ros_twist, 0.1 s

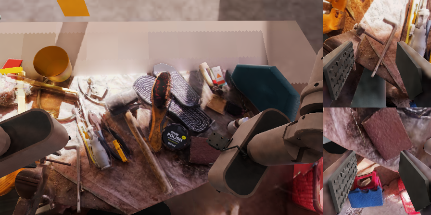R 341 -272 128, -1 0 -100, 75 -66 -1, 45. L 366 111 146, -2 6 -100, 42 -90 -7, 45. Camera 322 -100 651, 26 -8 -96, -6 -100 7

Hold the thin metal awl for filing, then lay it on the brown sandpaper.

right_twist: {linear: {x: -0.019, y: 0.026, z: -0.024}, angular: {x: 0.00, y: 0.00, z: 0.14}}
right_gripper: {position: 0.043}
left_twist: {linear: {x: -0.017, y: -0.058, z: -0.025}, angular: {x: 0.01, y: -0.01, z: -0.06}}
left_gripper: {position: 0.043}
